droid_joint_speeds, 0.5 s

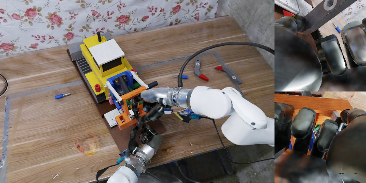R joints -43 -53 -32 -153 -12 -60 37, 401 -5 226, -8 80 -59, -98 2 18, 0, tips 56 -149 234, 55 -156 234, 48 -134 149, 70 -130 139, 78 -143 115. L joints 83 1 20 -111 -154 -4 34, 442 -32 62, 97 1 -23, 2 -100 6, 10, tips -21 146 234, -23 164 234, -7 147 143, 14 148 139, 24 161 123. Camera 64 92 893, 54 -16 -83, -29 -96 0

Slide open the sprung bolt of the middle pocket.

[0.00, 0.00, 0.00, 0.00, 0.00, 0.00, 0.00, 1.00, 0.000, 0.000, 0.000, 0.000, 0.000, 0.000, 0.000, 0.000, 0.000, 0.000, 0.000, 0.000, 0.000, 0.000, 0.000, 0.02, 0.00, 0.01, -0.10, 0.02, -0.08, 0.04, 1.00, 0.000, 0.000, 0.000, 0.000, 0.000, 0.000, 0.000, 0.000, 0.000, 0.000, 0.000, 0.000, 0.000, 0.000, 0.000]
